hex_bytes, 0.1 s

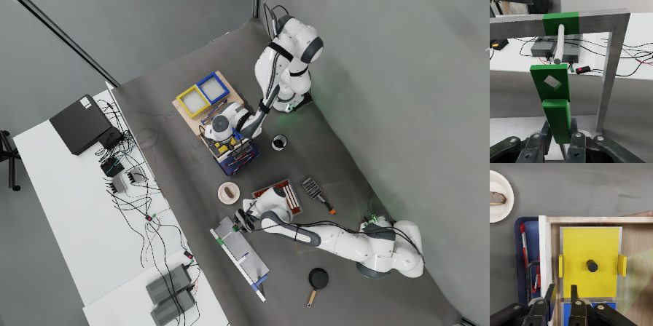R -104 1218 322, -2 100 5, -62 -6 78, 18. L -46 1253 -140, -59 61 -53, -64 4 77, 20. Camera 1479, 0 99 17, 100 0 0

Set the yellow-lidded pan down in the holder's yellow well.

8037F883A800800800C75800800800800800800FFF
